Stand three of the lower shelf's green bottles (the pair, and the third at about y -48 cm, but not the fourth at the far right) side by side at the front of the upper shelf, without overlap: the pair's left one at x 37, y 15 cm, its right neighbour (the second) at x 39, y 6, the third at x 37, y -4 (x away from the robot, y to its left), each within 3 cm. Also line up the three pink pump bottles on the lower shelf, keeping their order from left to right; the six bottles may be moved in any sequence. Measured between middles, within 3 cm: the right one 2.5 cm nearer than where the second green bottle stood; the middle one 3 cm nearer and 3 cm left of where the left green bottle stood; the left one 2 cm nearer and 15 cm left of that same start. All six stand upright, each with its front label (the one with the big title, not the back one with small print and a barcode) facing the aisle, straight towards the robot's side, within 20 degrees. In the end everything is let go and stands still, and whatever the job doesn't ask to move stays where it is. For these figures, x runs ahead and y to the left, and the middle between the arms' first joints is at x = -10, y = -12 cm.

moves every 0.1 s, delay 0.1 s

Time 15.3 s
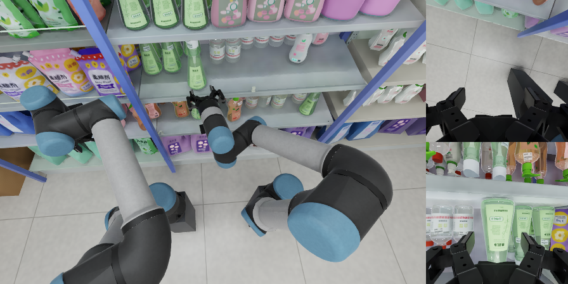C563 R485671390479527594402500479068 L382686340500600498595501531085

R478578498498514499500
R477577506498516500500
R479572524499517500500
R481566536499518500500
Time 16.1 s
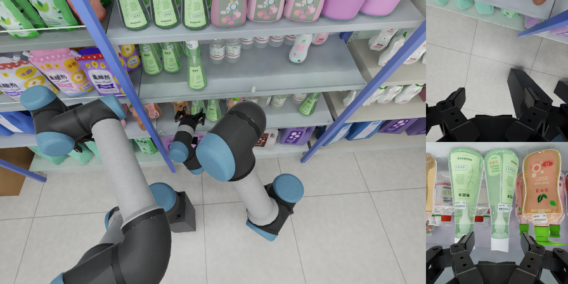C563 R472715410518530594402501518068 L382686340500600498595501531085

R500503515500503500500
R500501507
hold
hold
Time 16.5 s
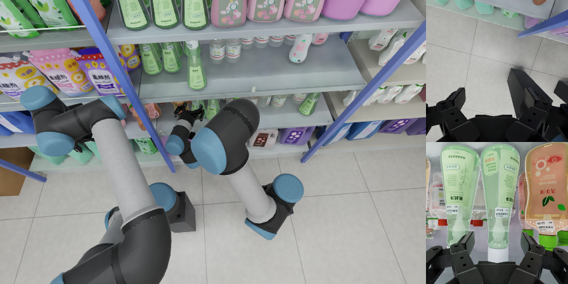C563 R472716414520530593402501520068 L382686340500600498595501531085

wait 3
R502499510501500500500
R503499519502500500500
R506500533504500499500
R507501539505500499500
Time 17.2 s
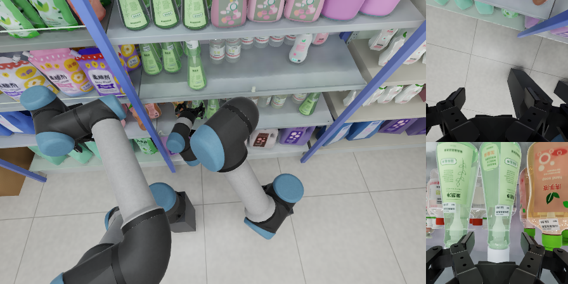C563 R473715419520528594402500521068 L382686340500600498595501531085

R507502537504500499500
R505502530503500499500
R502502517501500499460
R501502508501500499460
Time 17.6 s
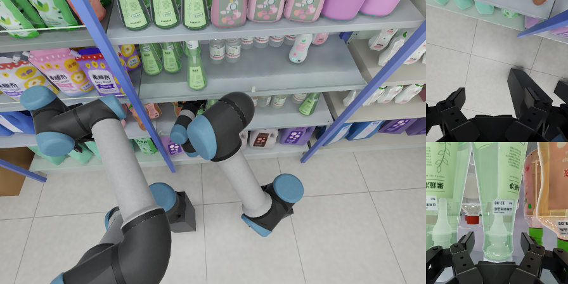C563 R476715431521523595402501521065 L382686340500600498595501531085

R500502502500500500460
R500501501500500500460
R500501501500500500460
R499501500500500500460
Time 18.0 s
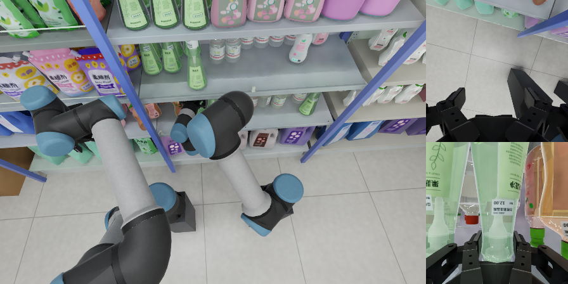C563 R476715431521523595402501521041 L382686340500600498595501531085

R499496500500500500460
R500491500
R500492500
R500495500
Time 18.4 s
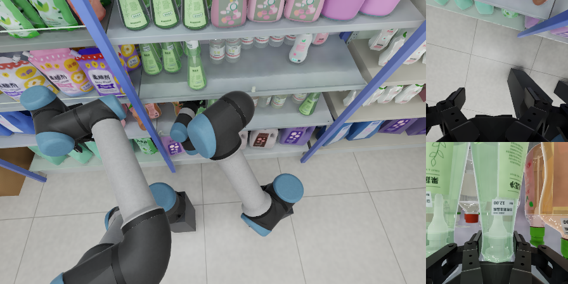C563 R476714432521523595402501521041 L382686340500600498595501531085

hold
R500498500
R500498500
R500498500
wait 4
R497498492500499500490
R494497485
R489495464500495500490
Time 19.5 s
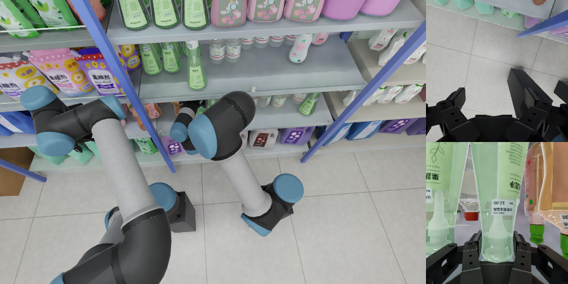C563 R475713429520523595402501520041 L382686340500600498595501531085

R485494449500493500490
R484493431500489500490
R485493426500488500490
R489490422500484501490
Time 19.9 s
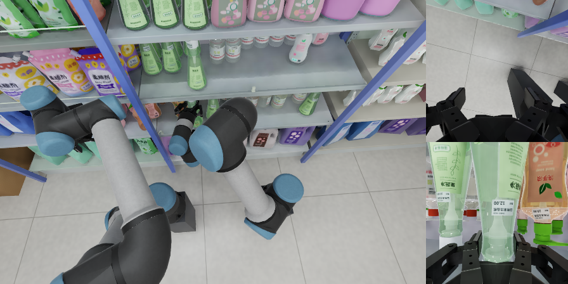C563 R470710408509523597400501509041 L382686340500600498595501531085

R490487423500483501490
R489469433500481501490
R485453443500480500490
R482436461500480500490
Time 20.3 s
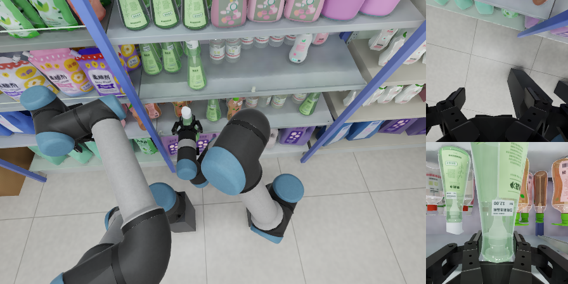C563 R466700384487523597401499487041 L382686340500600498595501531085

R480431471500481500490
R479427483500482500490
R479426488500483500490
R478425495500484500490
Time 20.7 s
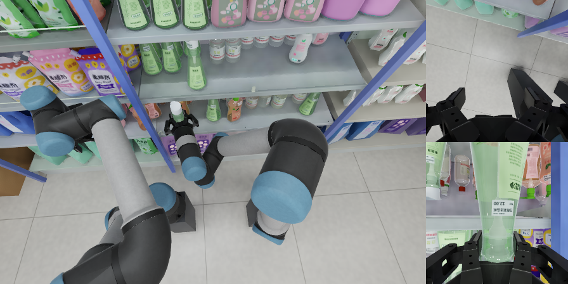C563 R458675376465523591407499464041 L382686340500600498595501531085

R478424498500484500490
R476425505500483500490
R474426509500483501490
R472440523500484501490
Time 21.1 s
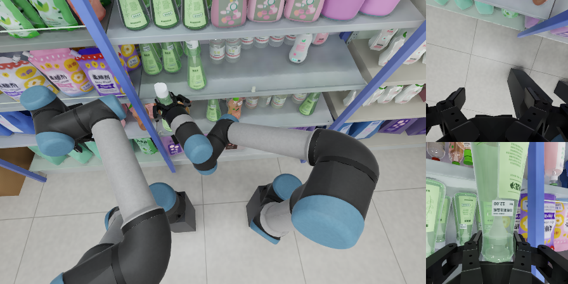C563 R450648377447523582416499445041 L382686340500600498595501531085

R471452531500485501490
R471475548500487500490
R470488556500488500490
R471501562499490500490
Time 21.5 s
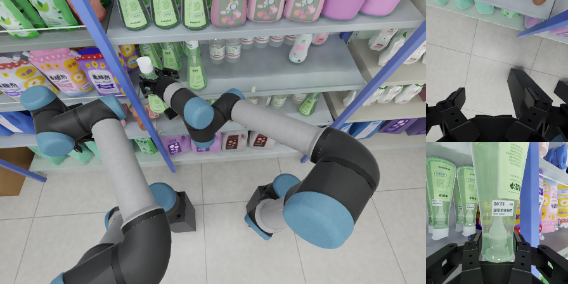C563 R440635391433522571427499432041 L382686340500600498595501531085

R472502560499490500490
R475505555500491500490
R476507552500491500490
R484511535500494500490
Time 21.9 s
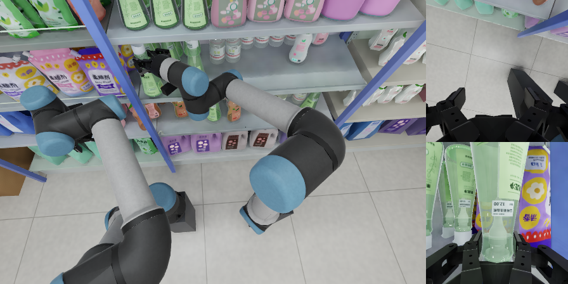C563 R431636411425522563436498424041 L382686340500600498595501531085

R490512522499496500490
R496511507
R497507504
R499504501500500499526
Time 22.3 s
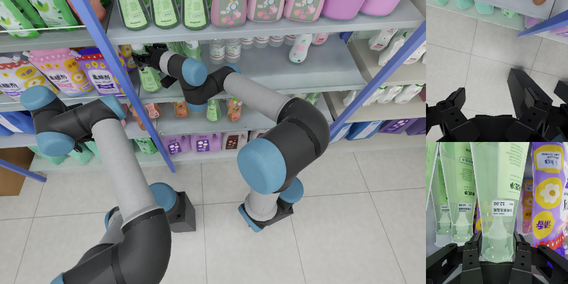C563 R428638416423522560438498421041 L382686340500600498595501531085

R499504501500500499526
R499504500500500499526
R499503500500500500519
R499504500499500500507
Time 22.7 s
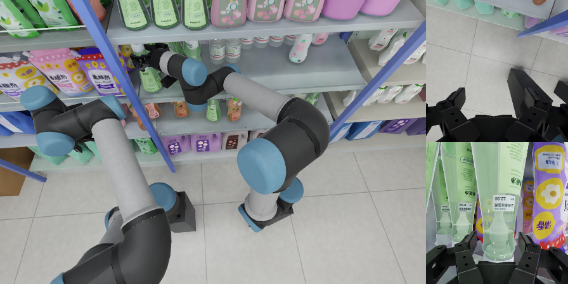C563 R428638416423522560438499421067 L382686340500600498595501531085

R499504500
R499504500
R499503500
R500502500
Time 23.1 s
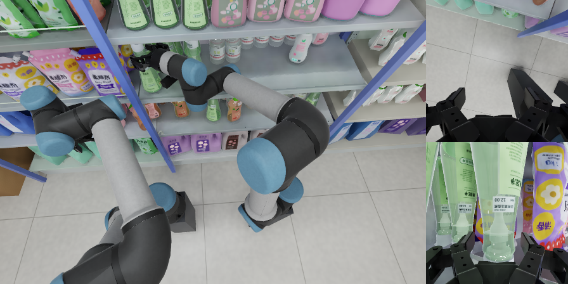C563 R428639416423522560438498421067 L382686340500600498595501531085

hold
hold
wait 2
R506500496
R511500491
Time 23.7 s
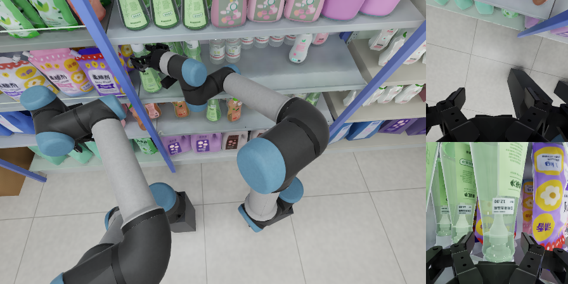C563 R428639416423523560438498421067 L382686340500600498595501531085

R525502477500503500500
R534504466501505500500
R542512454501512500500
R542518449500518499500
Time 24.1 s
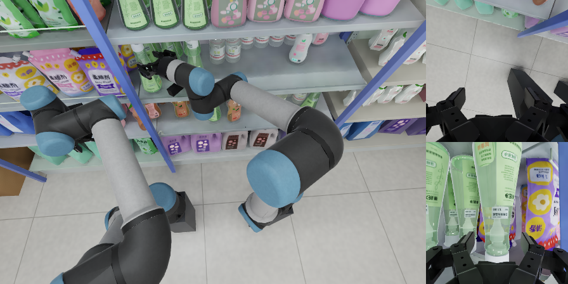C563 R439642406427523564434498425067 L382686340500600498595501531085

R544531451499523499500
R545538457499523499500
R544549470499523499500
R543553477499523499500
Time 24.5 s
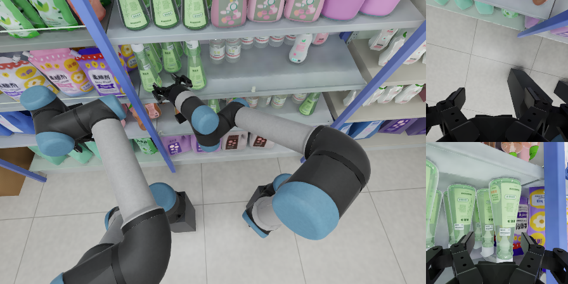C563 R455656390449525582415499447067 L382686340500600498595501531085

R541558487499522499500
R540561492498521499500
R538563500498520499500
R537565503498520499500
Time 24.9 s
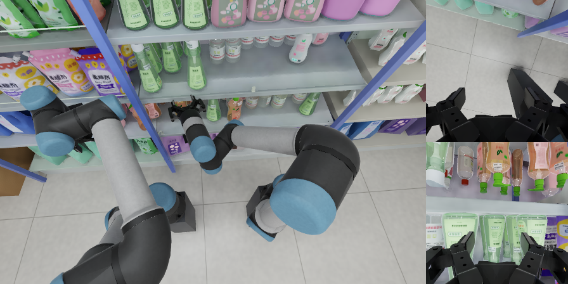C563 R470678387473528592404499472067 L382686340500600498595501531085

R536564512498522499500
R536563517498523499500
R534559529499526499500
R532556537499527499500
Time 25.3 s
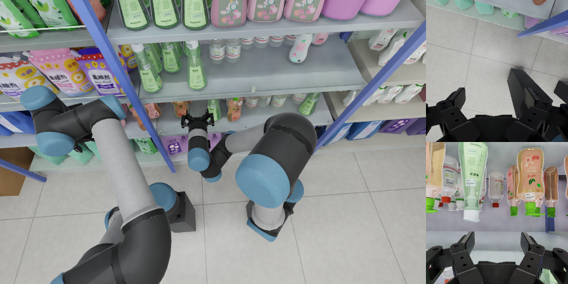C563 R483701393500530595400500500067 L382686340500600498595501531085

R525544545500526500500
R521534548501524500500
R512519538501517500500
R508512528501512500500
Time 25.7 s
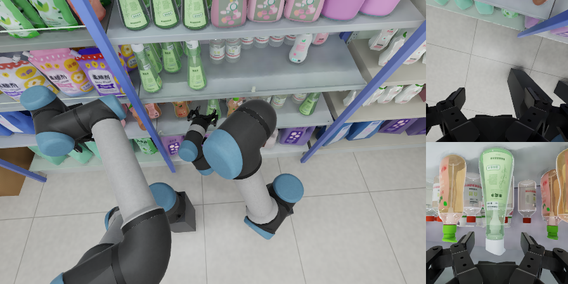C563 R491715408529530591405501530067 L382686340500600498595501531085

R503503513500505500500
R501501507
R500499502
R500498501
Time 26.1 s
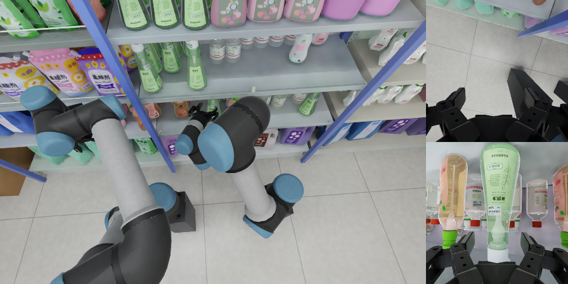C563 R491716411533530590406502534067 L382686340500600498595501531085

R500498501
R500498501
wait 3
R503499509501500500500
R506499518502500499500
R511500530504500499500
R513501536504500498500
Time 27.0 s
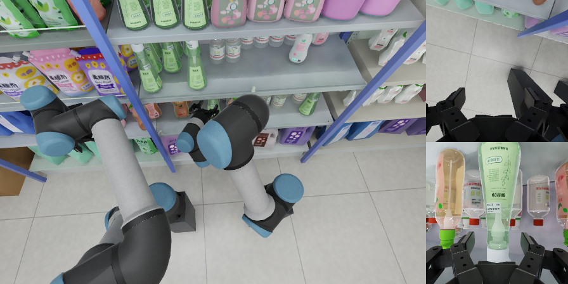C563 R493715417533527590406501534067 L382686340500600498595501531085

R512502534504500498500
R510502528503500498500
R506503515502500499460
R503503508500500500460
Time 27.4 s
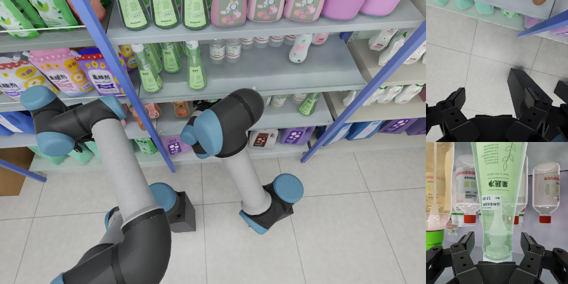C563 R497715427534522591406501535065 L382686340500600498595501531085

R500503502499500500460
R500502502499500500460
R500501501500500500460
R500501501500500500460
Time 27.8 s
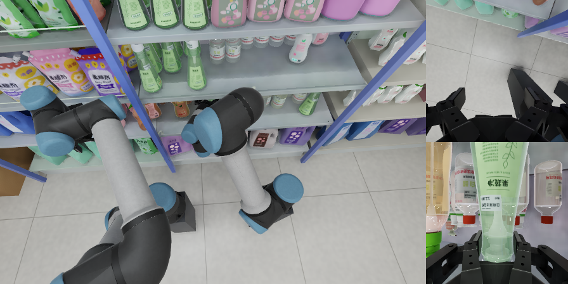C563 R497715428534523591406501535041 L382686340500600498595501531085

R500496500500499500460
R500492500
R500492500
R500496500
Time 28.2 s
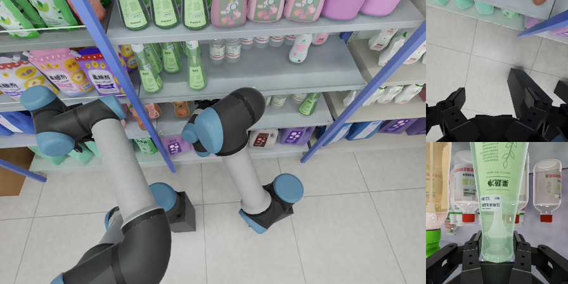C563 R497713428533523591406501534041 L382686340500600498595501531085

hold
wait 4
R500498492
R500497485500499500490
R497494464500496500490
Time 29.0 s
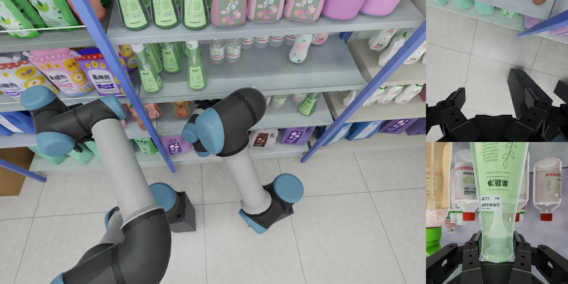C563 R497713426533523592406501534041 L382686340500600498595501531085

R494492449500492500490
R488489433500488500490
R484488429500486500490
R478483427500485500490
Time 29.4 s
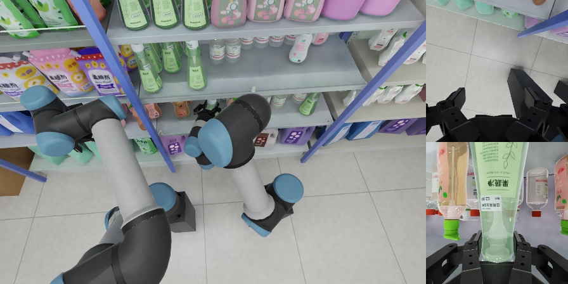C563 R493709402519523595402501520041 L382686340500600498595501531085

R475479429500484501490
R473463440500485501490
R473451451500486501490
R475436468500490500490
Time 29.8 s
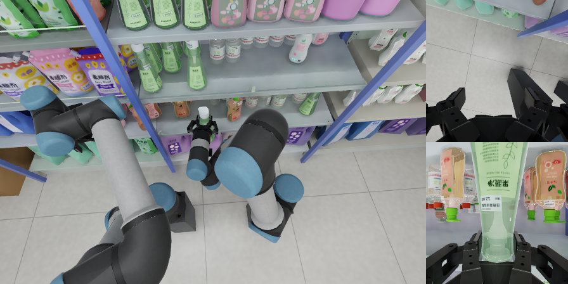C563 R485698383503523597400500504041 L382686340500600498595501531085

R477431477500492500490
R480426489500494500490
R481425493500494501490
R481425500500495501490
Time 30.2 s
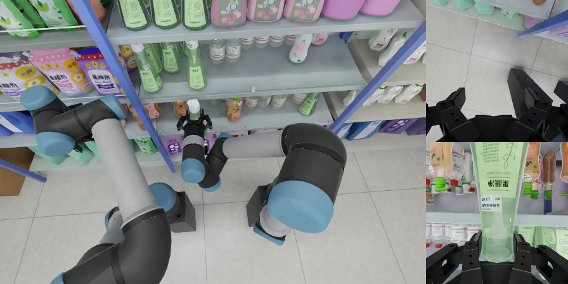C563 R477672377495523597400500495041 L382686340500600498595501531085

R479424502500496500490
R477426510
R475428515500497500490
R472443529500499501490
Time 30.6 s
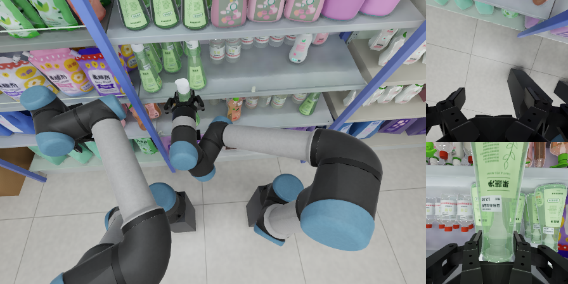C563 R470646380492523597400500491041 L382686340500600498595501531085

R471456538
R471479553500502500490
R472493560500502499490
R477504565
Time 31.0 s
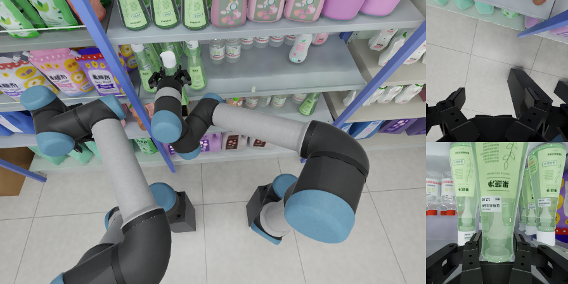C563 R460634397492523597400500492041 L382686340500600498595501531085

R482505563500502500490
R489506559
R492506555
R496509537
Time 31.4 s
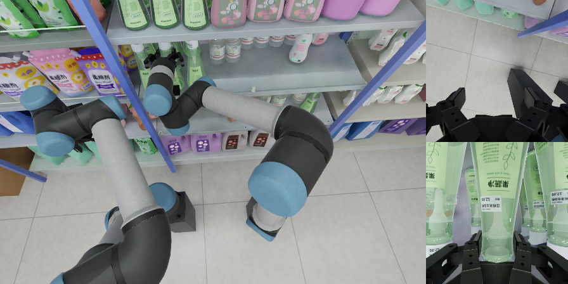C563 R455636418494523597400500494041 L382686340500600498595501531085

R497511522
R498510507
R499507504
R499505501500499499526
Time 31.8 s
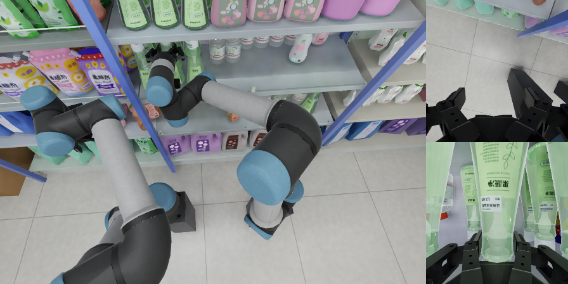C563 R455638423494523597400500494041 L382686340500600498595501531085

R499504500500499499526
R499504500500499500526
R499504500499500500519
R499504500499500500507
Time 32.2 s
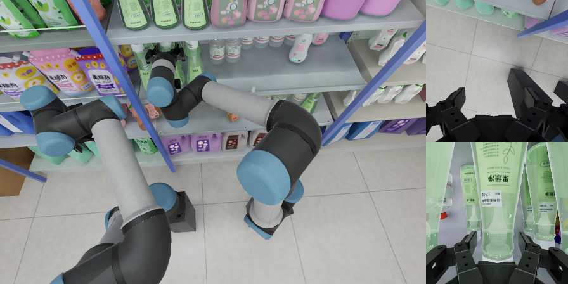C563 R455638423493523597400500493067 L382686340500600498595501531085

R499503500
hold
hold
hold
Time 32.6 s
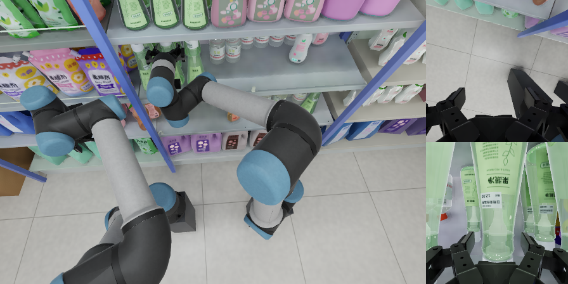C563 R455639424493523597400500493067 L382686340500600498595501531085

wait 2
R500502492
R501503484
R503508464501499500500
R505513450
R507527439500498500500
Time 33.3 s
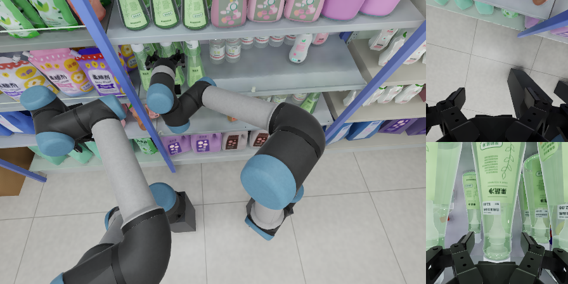C563 R455642413493523597400500492067 L382686340500600498595501531085

R508537439498498500500
R508552447496496500505
R507558455496496500505
R507567468495495500507
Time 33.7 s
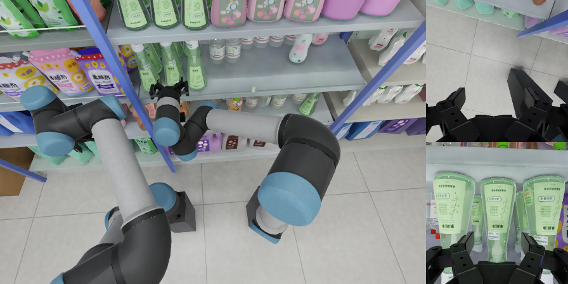C563 R458660394489527596401501488072 L382686340500600498595501531085

R506570475494495500500
R505575485493494500506
R504576490492494499500
R503577499493493499506
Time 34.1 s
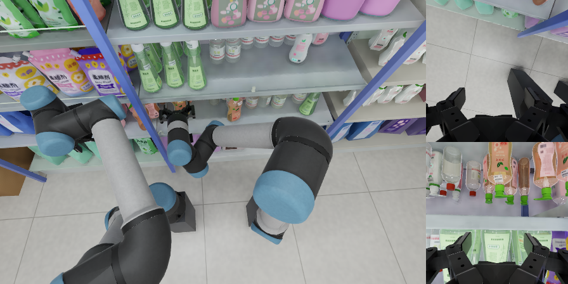C563 R459686387482535592402500481079 L382686340500600498595501531085

R503577506493493499500
R501575518495491499505
R501572526495490498500
R499566539496489498500
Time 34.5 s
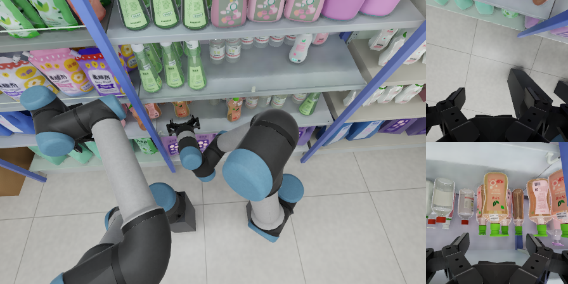C563 R460713391473542587404499470084 L382686340500600498595501531085

R498562547497489499500
R496551553499489500500
R496542553500489500500
R497525542500492500500
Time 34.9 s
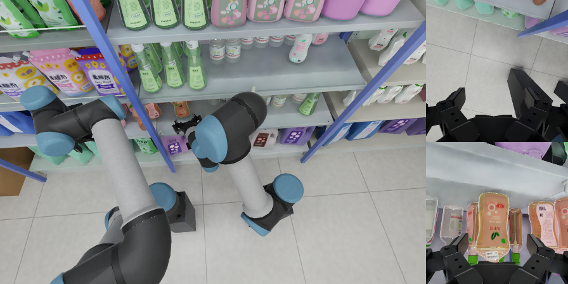C563 R458733408461544581410499457084 L382686340500600498595501531085

R498516530500495500500
R499505514
R500502508
R500499503
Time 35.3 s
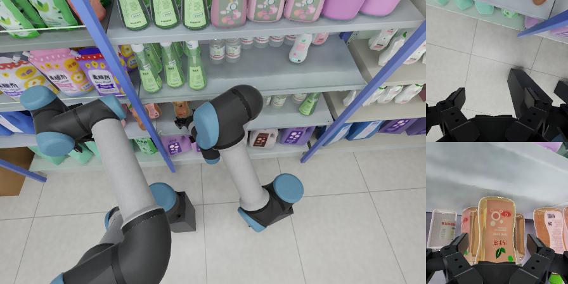C563 R458737415458545579412499453084 L382686340500600498595501531085

R500499503
R500499502
R500499502
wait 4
R497499507501500500500
R494500513502500501500
R490500521
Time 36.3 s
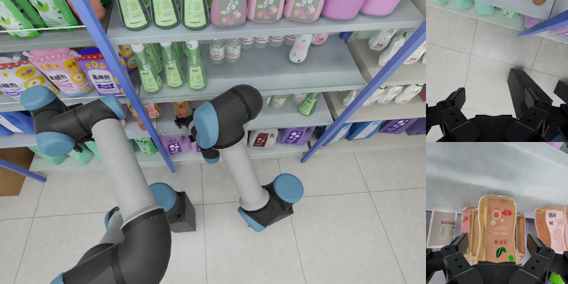C563 R457737418458543580412499453084 L382686340500600498595501531085

R488501524503500502500
R487500526503500501500
R487501525503500502500
R488500522
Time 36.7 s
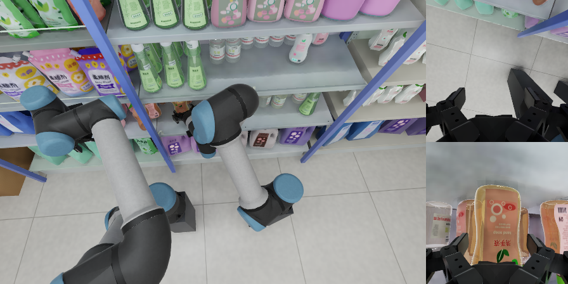C563 R452737426457540581412499453084 L382686340500600498595501531085

R489500520502500501500
R494500512
R497501506
R500501501500500500460
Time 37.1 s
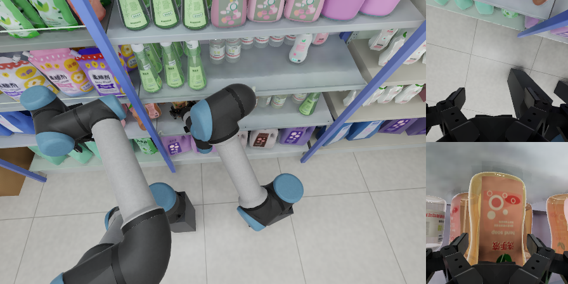C563 R450737432457538582412500453084 L382686340500600498595501531085

R499501501500500500460
R500500500500500500460
R500500500500500500460
R500495500500500500460
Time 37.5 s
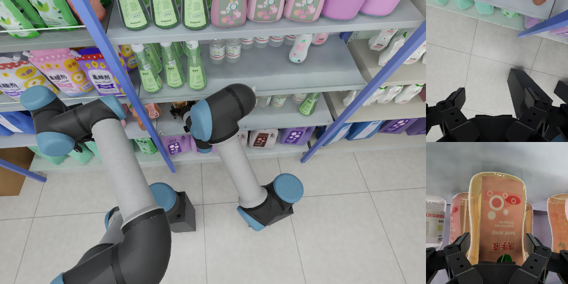C563 R450737432457538582411500453078 L382686340500600498595501531085

R500491500500500500460
R500491500
R500494499
R500496499
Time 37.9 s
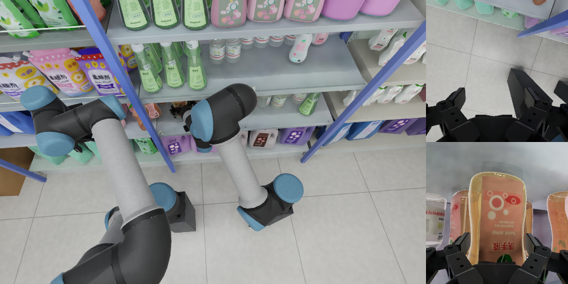C563 R450736432457538582411500453078 L382686340500600498595501531085

R500496499
R500496499
R500496499
R500497500
R500497500
R500498500
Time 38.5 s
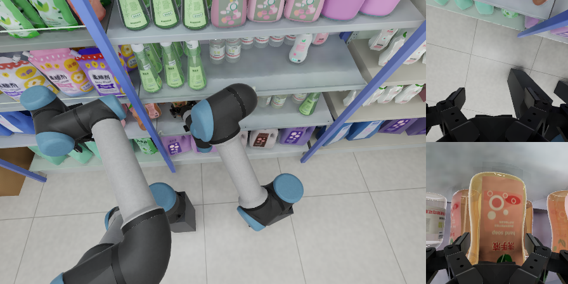C563 R450735432457538582411500454078 L382686340500600498595501531085

hold
hold
hold
R508498495
R516496490500502500490
